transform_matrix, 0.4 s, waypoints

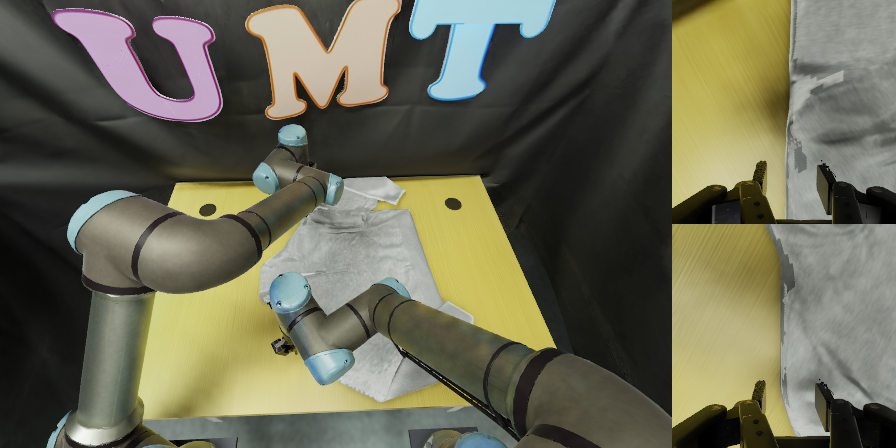R 271 48 64, 1 0 -100, 49 -87 1, 44. L 716 66 66, 0 0 -100, -47 -88 0, 44. Camera 15 -21 901, 61 -3 -79, -4 -100 1
right matrix: 0.873 0.488 0.013 0.271 0.488 -0.873 -0.002 0.048 0.010 0.008 -1.000 0.064; gripper: 0.044
left matrix: 0.881 -0.474 0.001 0.716 -0.474 -0.881 0.000 0.066 0.001 -0.001 -1.000 0.066; gripper: 0.044

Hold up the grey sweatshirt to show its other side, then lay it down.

right matrix: 0.879 0.477 -0.001 0.272 0.477 -0.879 0.001 0.055 -0.001 -0.002 -1.000 0.023
left matrix: 0.871 -0.492 -0.007 0.719 -0.492 -0.871 -0.001 0.066 -0.006 0.004 -1.000 0.022
